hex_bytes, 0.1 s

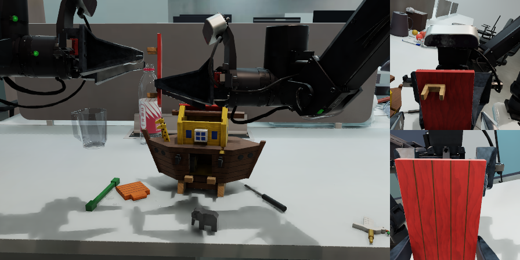R -43 74 507, -100 -2 -7, -7 27 96, 53. L -88 35 514, 99 3 12, 12 -25 -96, 65. Camera 306, 0 26 96, 100 0 0

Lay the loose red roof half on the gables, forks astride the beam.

80F83E7BB78174079FDBF7AA7FE78292C7B784055C
